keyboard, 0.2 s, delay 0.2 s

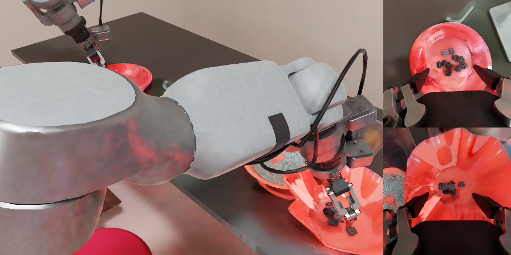R 270 523 444, 37 92 11, 23 3 -97, 100. L -249 519 941, 37 92 14, 38 -1 -93, 100. Camera 573, 0 61 80, 100 0 0

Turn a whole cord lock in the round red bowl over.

R> f1 s1
